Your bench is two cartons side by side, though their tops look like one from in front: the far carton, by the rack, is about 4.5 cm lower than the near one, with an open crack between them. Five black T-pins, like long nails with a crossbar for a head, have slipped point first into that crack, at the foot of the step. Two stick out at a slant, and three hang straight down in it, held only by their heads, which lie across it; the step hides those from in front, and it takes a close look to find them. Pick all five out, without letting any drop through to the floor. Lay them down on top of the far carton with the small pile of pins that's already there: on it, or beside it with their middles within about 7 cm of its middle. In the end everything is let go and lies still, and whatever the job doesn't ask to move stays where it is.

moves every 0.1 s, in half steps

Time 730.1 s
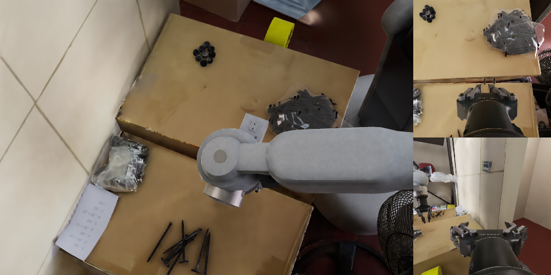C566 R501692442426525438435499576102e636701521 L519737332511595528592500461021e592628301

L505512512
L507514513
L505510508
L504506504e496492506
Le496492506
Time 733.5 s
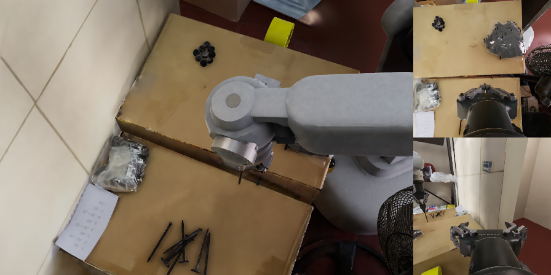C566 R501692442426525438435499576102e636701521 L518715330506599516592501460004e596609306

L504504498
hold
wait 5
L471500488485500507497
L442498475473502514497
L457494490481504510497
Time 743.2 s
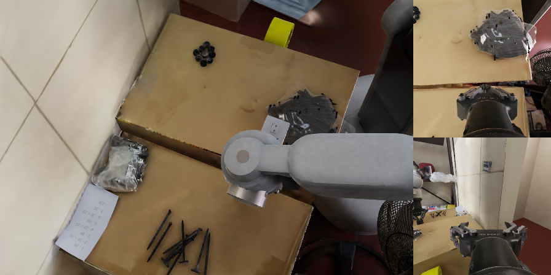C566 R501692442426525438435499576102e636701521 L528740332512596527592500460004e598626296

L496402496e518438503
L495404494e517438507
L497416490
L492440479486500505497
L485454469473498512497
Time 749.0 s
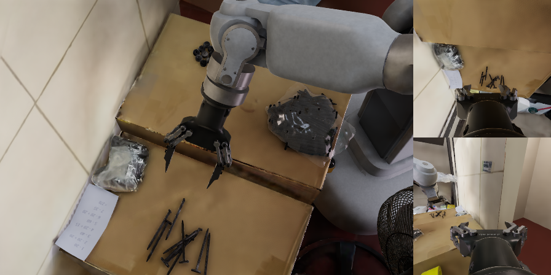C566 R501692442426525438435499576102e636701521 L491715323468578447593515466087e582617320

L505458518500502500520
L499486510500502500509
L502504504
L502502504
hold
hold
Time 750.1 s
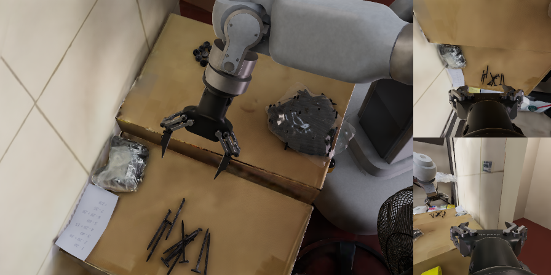C566 R501692442426525438435499576102e636701521 L491711325467578447593515466101e582614321

hold
hold
hold
hold
hold
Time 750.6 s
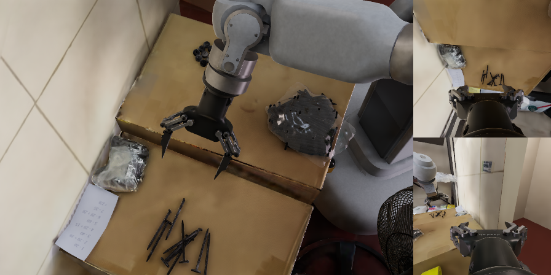C566 R501692442426525438435499576102e636701521 L491711325467578447593515466101e582614321

hold
hold
hold
hold
hold
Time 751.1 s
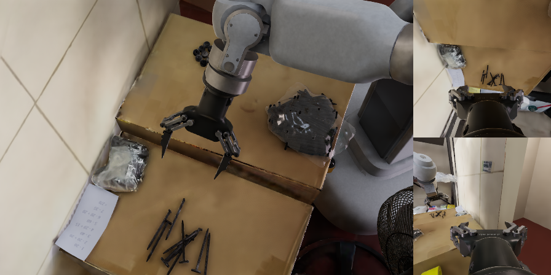C566 R501692442426525438435499576102e636701521 L491711325467578447593515466101e582614321

done
